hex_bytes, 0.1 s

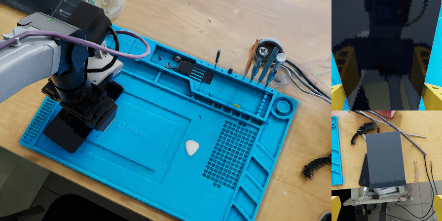R 301 472 -46, 23 88 42, 86 1 -50, 93. L -173 751 287, -2 100 -4, 82 -1 -58, 75. Camera 783, -2 94 35, 100 2 0

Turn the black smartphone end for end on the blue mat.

8008008008008008000007F98018628047F380C3F7
